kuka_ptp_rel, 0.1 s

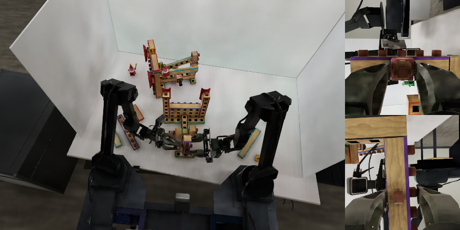R joints 19 24 68 108 76 -2, 143 -20 129, -7 96 -26, -100 -6 5, 43. L joints -17 34 56 -89 86 88, 145 24 129, -30 -95 -9, -1 9 -100, 31. Camera -197 31 996, 50 3 -87, 7 -100 1

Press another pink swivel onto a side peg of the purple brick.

R: PTP_REL {A1 -0.14, A2 0.06, A3 -0.01, A4 -0.12, A5 0.01, A6 -0.04}
R: GRIP(0.0)
L: PTP_REL {A1 -0.02, A2 0.75, A3 0.33, A4 -1.10, A5 0.87, A6 1.64}
L: GRIP(0.0)
